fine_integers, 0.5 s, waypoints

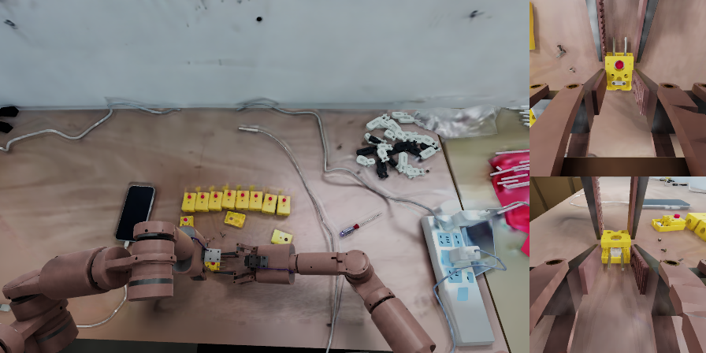R 358 144 17, 0 93 -38, 100 0 0, 32. L 358 177 36, 0 -1 -100, -100 -3 0, 29. Camera 266 -5 787, 40 6 -92, 5 -100 -4
35782,14361,1675,-14919,-14838,-10027,3211,35760,17703,3630,22488,-21913,104,2857

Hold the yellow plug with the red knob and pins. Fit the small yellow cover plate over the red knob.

35764,14365,1678,-15058,-14823,-10015,2458,35641,17710,3088,22539,-21846,123,1828
